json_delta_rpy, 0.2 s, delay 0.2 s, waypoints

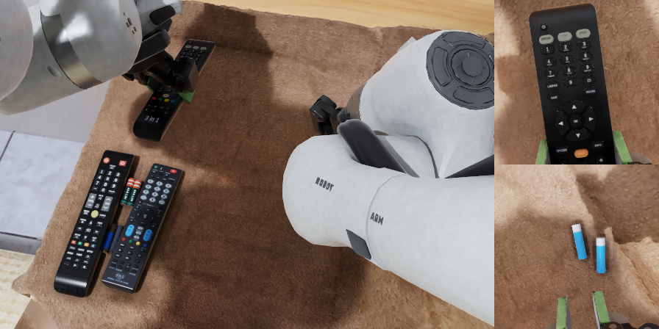R 564 -20 98, 30 23 -93, -36 -88 -33, 23. L 618 242 71, 21 -23 -95, -12 -97 21, 51. Camera 152 -5 750, 48 13 -87, 27 -96 0

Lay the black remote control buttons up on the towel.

{"right": {"position": {"x": 4.1, "y": -3.3, "z": -28.6}, "rotation": {"roll": -18.2, "pitch": 0.5, "yaw": -8.0}}, "left": {"position": {"x": 23.3, "y": 18.6, "z": -42.9}, "rotation": {"roll": 10.3, "pitch": -2.9, "yaw": 0.6}, "grip": 0.13}}
